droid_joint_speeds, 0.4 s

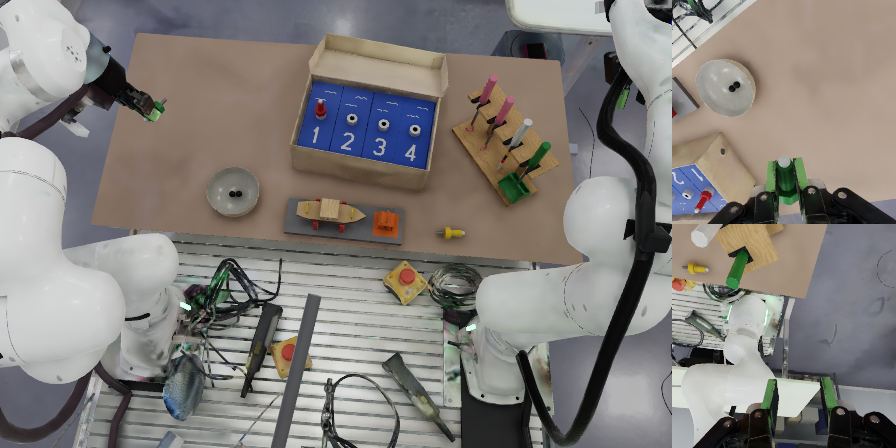R joints 4 -12 -12 -98 -14 60 -25, 345 -523 392, -47 -12 -87, 28 -96 -2, 41. L joints 17 -44 -4 -146 -22 101 -135, 334 394 247, 6 -33 -94, 43 86 -27, 15. Camera -248 -25 1162, 37 1 -93, 8 -100 1

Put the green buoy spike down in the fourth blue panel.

[0.00, 0.00, 0.00, 0.00, 0.00, 0.00, 0.00, 0.51, -0.55, 0.49, -0.01, 0.33, 0.66, 0.01, 0.10, 1.00]
